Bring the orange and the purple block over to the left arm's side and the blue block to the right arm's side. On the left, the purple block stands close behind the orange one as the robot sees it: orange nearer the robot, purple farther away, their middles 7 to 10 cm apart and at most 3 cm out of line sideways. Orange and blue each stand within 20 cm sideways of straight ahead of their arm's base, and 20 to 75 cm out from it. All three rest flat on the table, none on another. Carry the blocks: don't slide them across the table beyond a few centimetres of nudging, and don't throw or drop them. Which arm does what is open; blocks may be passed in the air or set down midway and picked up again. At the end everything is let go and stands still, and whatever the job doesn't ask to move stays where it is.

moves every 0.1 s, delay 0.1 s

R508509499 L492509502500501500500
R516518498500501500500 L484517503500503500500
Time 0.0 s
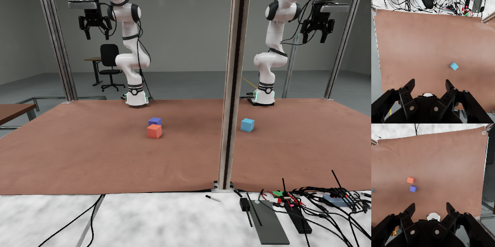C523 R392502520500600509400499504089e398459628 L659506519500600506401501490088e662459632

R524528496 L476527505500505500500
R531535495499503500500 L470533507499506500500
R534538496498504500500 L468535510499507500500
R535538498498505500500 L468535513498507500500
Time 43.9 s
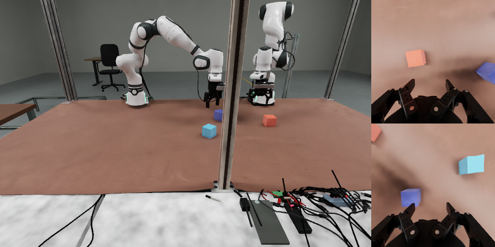C523 R543604561499600498426497433090e445485606 L620602569503600499401503516088e656457648

R473495477503497498500 L453493524501520503500
R476496474503497498500 L451494522501521503500
R480497472503496498500 L449495519501521503500
R483498470503496498500 L447495516502521503500
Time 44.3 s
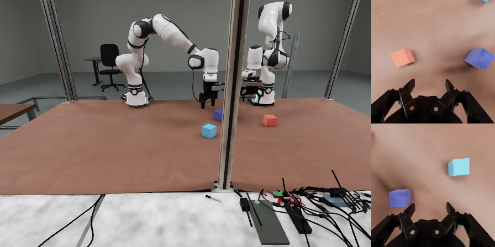C523 R535602552499600498427497431090e441483604 L609601576503600498406503534088e655457652

R487498468503497498500 L444495510502521504500
R492498465503497498500 L442497507503521503500
R497500462503497498500 L440500503504520503500
R501503461504497499500 L438504501505520502500
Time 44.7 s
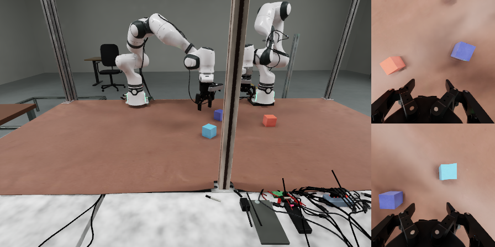C523 R529601541499600497429497430090e439483601 L597599580502600496414504552088e653457652

R506507460504497499500 L437508497505519502500
R510511459505497499500 L437511494504519501500
R514513458504497499500 L438513491504517501500
R516514459504497498500 L441514489505515501500
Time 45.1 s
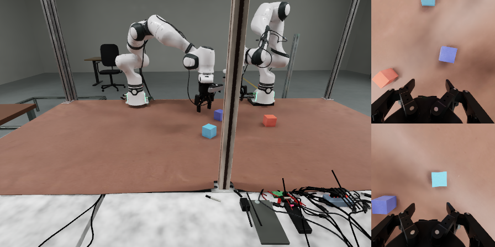C523 R528600530499600497430497429090e439487597 L583598580501600496425504566088e650458645

R515513469504498498500 L452513491505511501500
R514513473504498499500 L457513490504508501500
R513512478504498499500 L462512491504506501500
R513511480503498499500 L464511492503504501500
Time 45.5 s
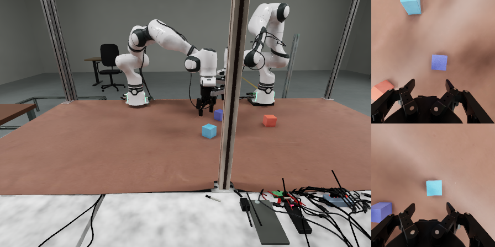C523 R530602521499600498430498428090e442495592 L572600578501600497432502573088e645460636

R512511482503498499500 L467510493503503501500
R510510486503498499500 L472510494502502501500
R509511489502498499500 L475511495
R509511491502497499500 L478512495
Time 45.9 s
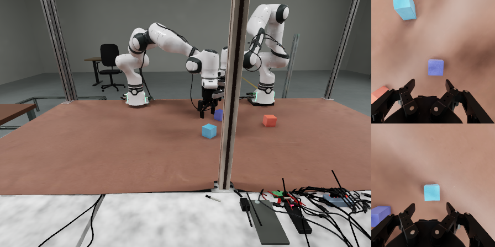C523 R532603516500600499430499428090e444500590 L567601577500600498434502575088e643462631

R508511492502497500500 L478512495
R508511493502497500500 L478513494
R508512492502498500500 L478513494
R507512493 L480513494
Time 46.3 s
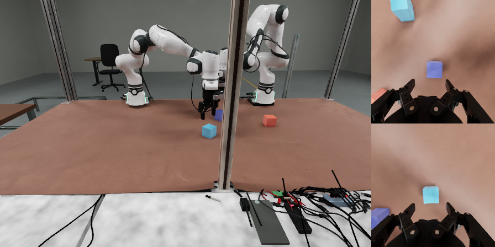C523 R533604514500600499430499428090e445503588 L564603576500600498434502575088e641463629

R506511495502498500500 L482511495
R506509497502497500500 L485510495
R505507499502497500500 L486509495
R505507500502497500500 L487508496
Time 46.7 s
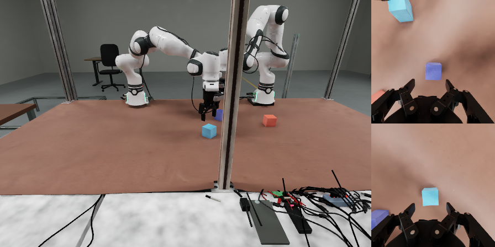C523 R533605512500600499430500428090e446505588 L563604576500600498434501575088e640464627

R504507500502497500500 L487508496
R505506500 L488507497
R504505500 L491507498
R503503500 L495504499
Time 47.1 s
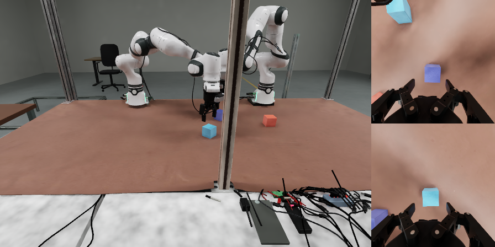C523 R534606512499600500432500427090e447507588 L560605575500600499434501575088e639465625

L499501499
L501498500
R499498500 L502497500
R499498501 L503496501
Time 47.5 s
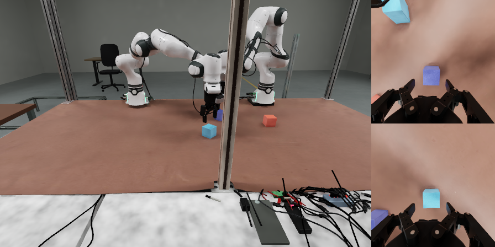C523 R535607512500600501432501426090e447509587 L559607574499600500434499575088e638466623

R498499501 L503496501
R498499501 L503497501
R498499501 L503497501
R498499501 L503497501
R498499501 L503497501
R498499501 L503498501
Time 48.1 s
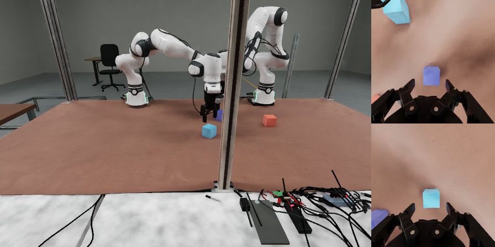C523 R535607512500600501432501427090e447509587 L559606574499600500434500575088e638466623

R498499501 L503499502
R498499501 L503500502
R498499501 L502501502
R498499501 L501501502
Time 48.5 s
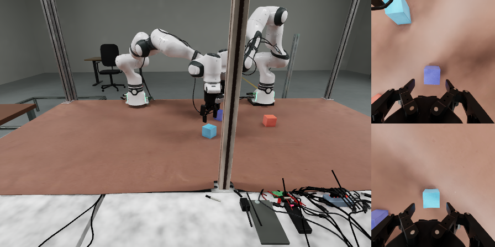C523 R535607512500600501432501427090e447509587 L559605574500600500434500575088e638466624

R499499501
R499499501
R499499501
R499499501
R499511500 L498511501500501500500
R500523498 L498523503
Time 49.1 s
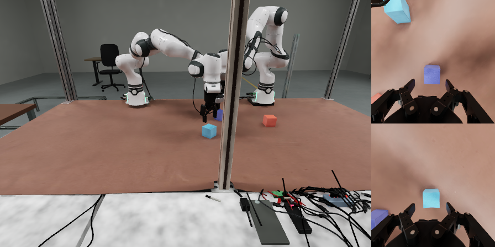C523 R535607512500600501432501427090e447509587 L560606575500600500434500575088e638466624

R501536497 L496536502
R505546494 L493548501
R509548492 L491552499
R511547491 L490551497
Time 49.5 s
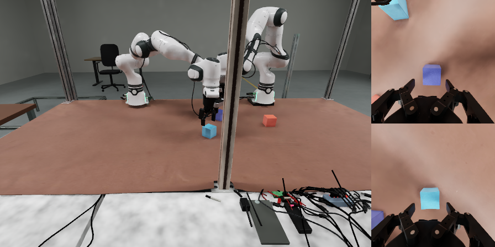C523 R533614513498600503432501427090e448511587 L561612576501600498435502576088e636467621

R512537491498499498500 L489542496
R513527489497499498500 L488532494
R512516489497499498460 L488520492501500501460
R512509489497499499460 L488513492500500501460
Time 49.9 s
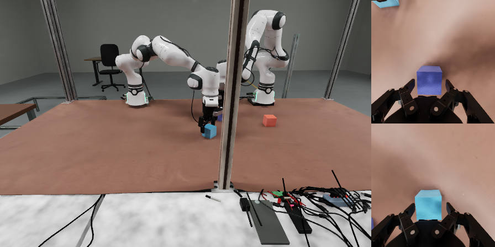C523 R533624513499600504432502427089e449516585 L561622577501600500435501576088e633472615

R511506490497499499460 L490509492500500501460
R511506490497499499460 L491508493500500501460
R510507491497499499460 L492508494500500501460
R509508492497499499460 L492509494500500501460
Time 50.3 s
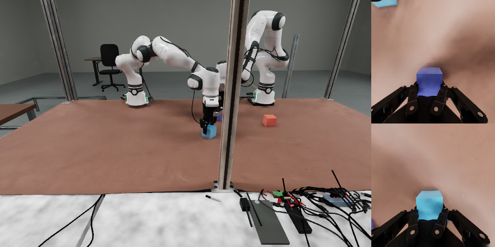C523 R533624513500600503432502427054e449517585 L560623576501600500435501576054e632473614

R509507492497500499460 L492509495500500501460
R509506492497500499460 L493508496501500501460
R509505492 L494507497
R509505492 L495506497
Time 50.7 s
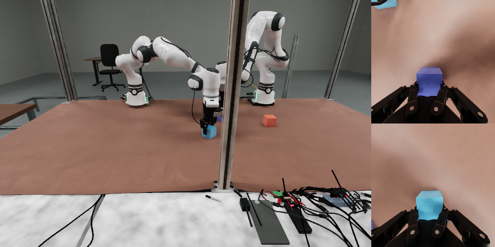C523 R534625513499600503432501426054e449517585 L560623576501600499435501576054e631473613

R508505492 L495506497
R508505492 L495506498
R508496492 L496497498
R508487492 L496488498
R508474492 L496475498
R507462493 L498463500
R504465495 L502466502
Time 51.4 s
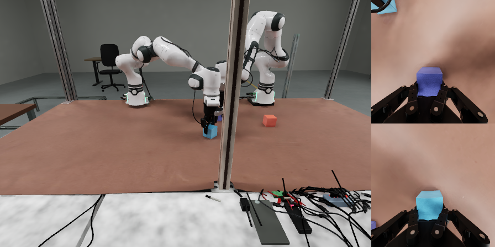C523 R535623512500600502432501426054e449517586 L557622574499600499435501576054e631473614

R502471497 L507472504
R501480499 L509481506
R500487499 L510489508
R500491500 L510493509503501499490
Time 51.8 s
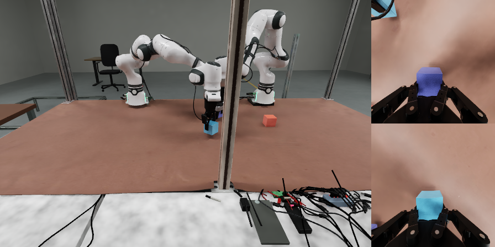C523 R536617511500600500432500426054e449515586 L556615573499600497435502576054e633471616

R501491500 L510494509503501499490
R501491500 L509494507
R500492500 L508494505
R500494500 L505495503
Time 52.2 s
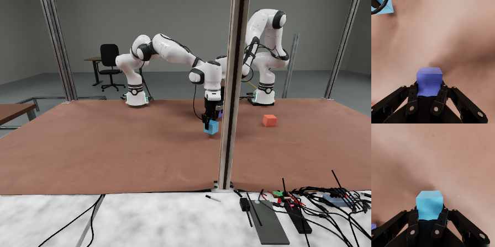C523 R536616511500600500433500426054e449515586 L557615574500600500436500577054e634470617

R499498499 L503497502
hold
R499502499
R499502500 L498502499
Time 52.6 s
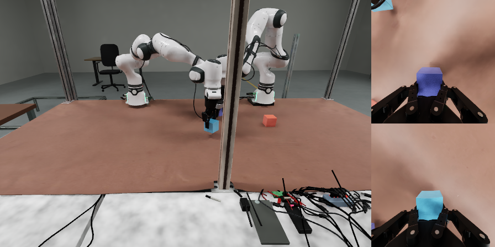C523 R536614511500600500433500426054e449514587 L559613575500600500436501577054e635469619

R499502500 L498502499
R500502500 L497502499
R500503500 L497502499
R500503500 L497502499
R500502500 L497502499
L497502499
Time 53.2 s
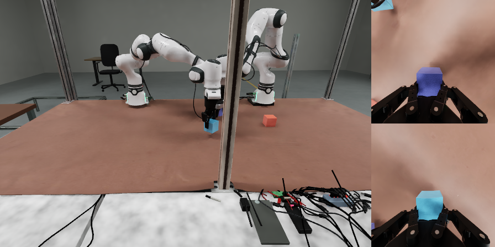C523 R536614511500600501432501426054e449514586 L559613575500600500436501577054e635469619

L497502499
L497502499
L497502499
L497502499
L497501499
L498501499
L498501499
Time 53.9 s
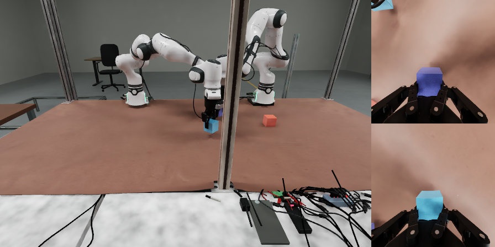C523 R535614511500600501432500426054e449514586 L559614575500600500436500577054e635469618

hold
hold
hold
hold
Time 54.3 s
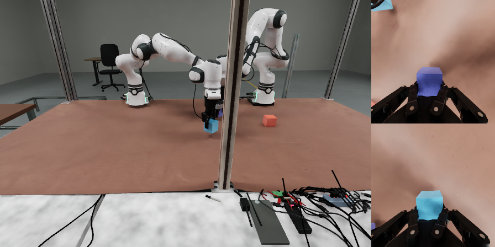C523 R536614511500600500432500427054e449514586 L558614575500600500436500577054e635469618

hold
R489494500 L505494490500499500490
R478488501500502500490 L510488481500498500490
R464483502501504500490 L517484470500494500490
R453478506501507501490 L524481464500492500490
R447475509501510501490 L530480462501489499490
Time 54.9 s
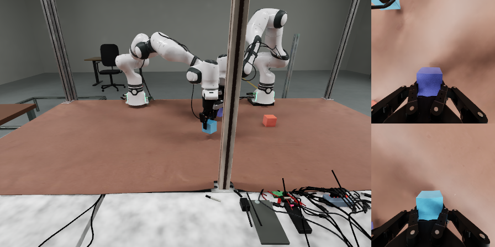C523 R532614509501600500430501428054e446510586 L559612570499600500433500574054e636469617

R444476513501511501490 L533479463501488499490
R443479516501513501490 L535480465501486499490
R443482518502514500490 L535481467500485499490
R443484517502516500490 L537483469500484499490
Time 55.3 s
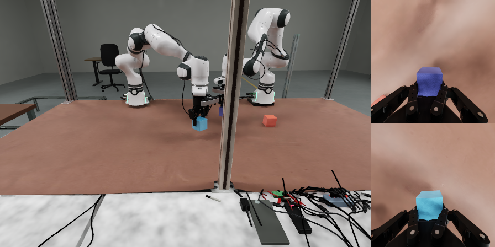C523 R518609508500600499423499436054e438499587 L567609557499600500423499564054e639469616

R442485516502517500490 L538485470501482499490
R442486514502518499490 L539486472501481499490
R443487513501518499490 L540487474501480498490
R443488512501519499490 L542488476501479498490
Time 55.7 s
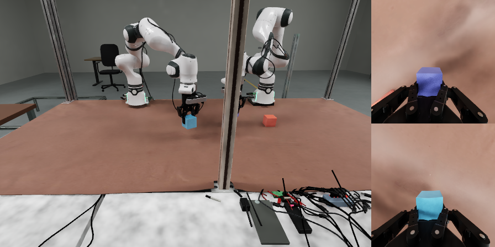C523 R503607510500600500414500448054e431489590 L577606547499600499414499551054e642468615

R443488512501519499490 L543489478501478499490
R444489512501519499490 L544490480501479499490
R445489511501519499490 L546491482501479499490
R445490511500519499490 L547492485501480499490
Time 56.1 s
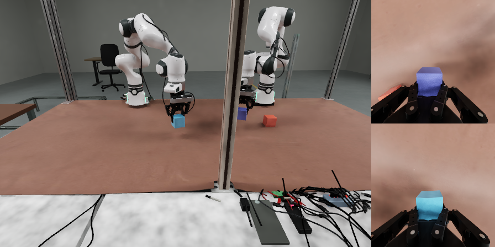C523 R488606510499600500407499464054e425482594 L588605538499600499406499533054e645468615

R446491510500518499490 L548492488501480499490
R447492510500517498490 L549494491501481499490
R447493510501517498490 L551495494501482499490
R447494510500516498490 L552497498501483499490
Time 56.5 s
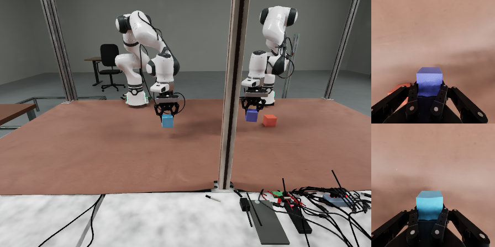C523 R473607511499600500402499479054e420477597 L601605531499600499401500515054e648468614

R447495509500515498490 L552499502501484500490
R449497509500512498490 L552501505500487500490
R449499509500510498490 L551502506500490500490
R451502509500507498490 L550505507499493500490
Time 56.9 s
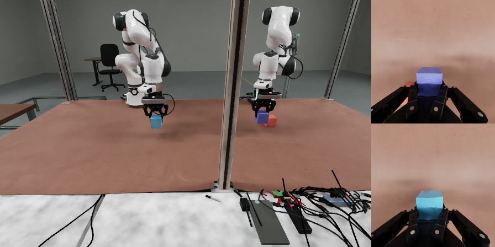C523 R458609512499600500400499491054e415474599 L615607528500600501400500501054e651467613

R451505508500504498490 L548508507499496501490
R455510508 L546514509
R460513506 L541517510
R471510505 L531515510
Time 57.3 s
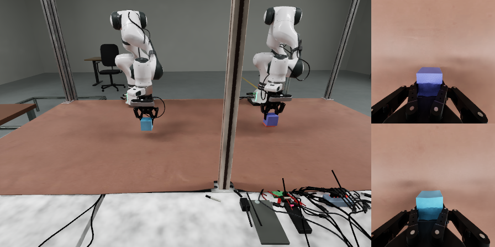C523 R444613513498600500400498496054e412473600 L628611528501600500400501496054e654467613

R480512503 L520517509
R488513502 L512518507
R491515500 L509519506
R492516499 L509519505
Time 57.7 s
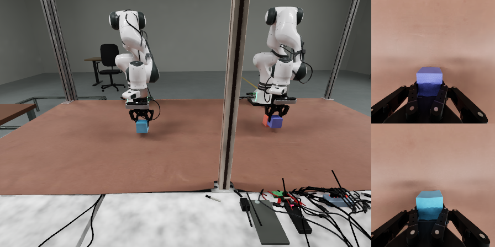C523 R438617515499600500400499496054e410473599 L634615529500600500400500495054e656468611

R492514497 L509516505
R492512496 L508514504
R493510496 L507511504
R494508496 L506510504
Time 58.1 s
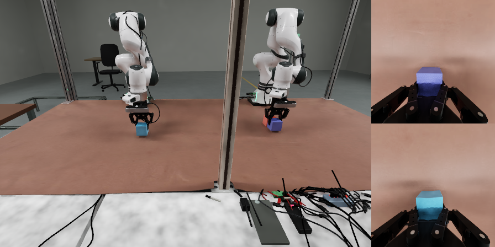C523 R438622516499600500400499496054e411475596 L635620530500600500400500495054e656470608

R495508496 L506510504
R495507495 L506509503
R494505495 L507507503
R494503495 L506505503
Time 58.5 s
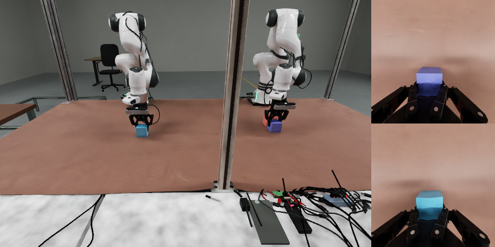C523 R438624516499600500400499496054e411476595 L635622530499600500400499495054e656471607

R494502495 L506502503
R494502495 L506501503
R494502495 L506501503
R495502495 L506501503
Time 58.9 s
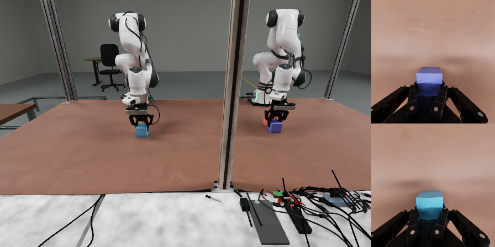C523 R437624516500600500400500496054e411476595 L635623530499600500400499495054e656471606

R496502496 L506501503
R497502497 L505501503
R499502498 L504501503
R501502499 L502500503
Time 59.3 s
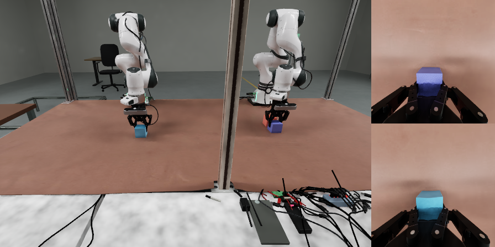C523 R436624515501600500400501496054e411476595 L636623530499600500400499496054e656471606

R502501499 L501500503
L500499503
L500499503
L500499502
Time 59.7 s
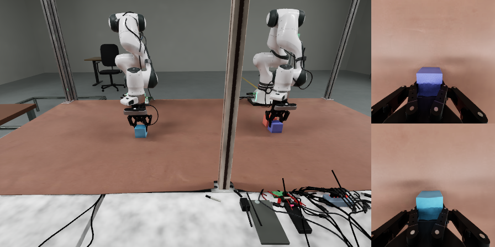C523 R436625515501600500400501496054e411476595 L636623530500600500400500497054e656471606

L500499502
L500499502
L500499502
L500499502
L500499502
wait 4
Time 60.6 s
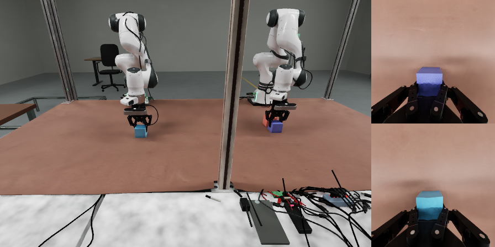C523 R436625515501600500400501496054e411476595 L637623531500600500400500497054e656471606

hold
hold
R501500500500500500536 L499499499500500500535
R502500500500500500536 L499499499500500500535
R501500500500500500536 L499499499500500500535
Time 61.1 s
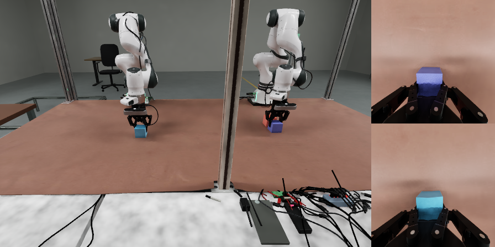C523 R436625514501600500400501496058e411477594 L637623531500600500400500497058e656471607

R502500500500500500527 L499499499500499500527
R502497500500500500515 L500499498500499500515
R502496500 L500499498
R502495500 L500499498
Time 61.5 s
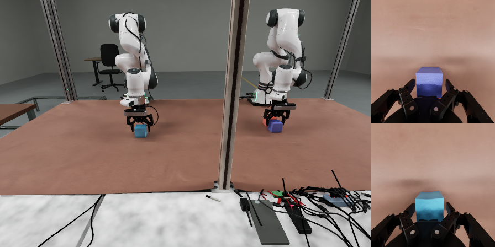C523 R436626514500600500400500496089e411477594 L636623531500600500400500496088e656471607

R501496501 L500499498
R500496502 L500499498
R499497503 L500499498
R499497503
R499497503
R499497503
R499486503 L500489499
R499476503 L500479499
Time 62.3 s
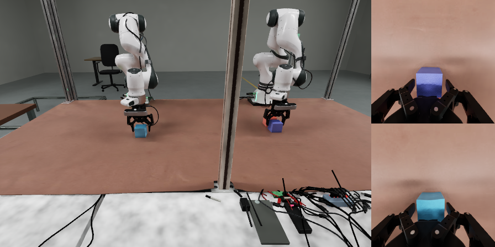C523 R436625514501600500400501496089e411477594 L636623531500600500400500496088e657470607

R499460503 L500462499
R500448503 L499449500
R500441504 L498441501
R500439504 L497438502
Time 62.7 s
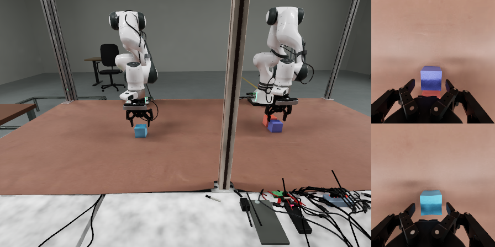C523 R436615513500600501400500496089e410473599 L637613530501600500400501496088e657467613

R501444505 L496444503
R501451505 L495451503
R501463504 L494463502500502503500
R501472503 L494472501501502503500
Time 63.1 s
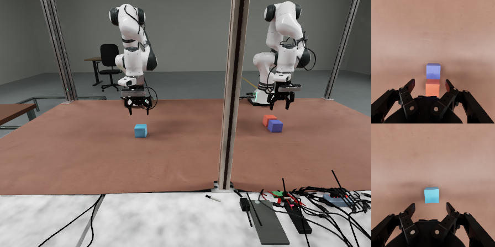C523 R436598514500600500400500496089e408466609 L638596530503600499400503494088e658461625

R501485502 L493485501501502503500
R501494501 L493494500501502504500
L492500499501502504500
L492502499501502504500
